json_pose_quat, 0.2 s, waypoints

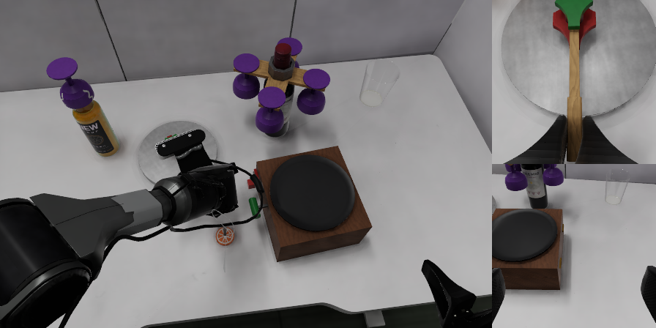R 117 -285 244, 89 14 -44, 15 -99 -1, 98. L 368 69 57, 52 21 -83, 37 -93 -1, 11. Camera 17 1 694, 51 -5 -86, -10 -99 0
{"right": {"position": [0.117, -0.285, 0.244], "rotation": [0.046, -0.847, -0.062, -0.527], "gripper": 0.098}, "left": {"position": [0.368, 0.069, 0.057], "rotation": [0.060, -0.939, -0.178, -0.286], "gripper": 0.011}}

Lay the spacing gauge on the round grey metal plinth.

{"left": {"position": [0.368, 0.068, 0.052], "rotation": [0.058, -0.939, -0.178, -0.287], "gripper": 0.000}}
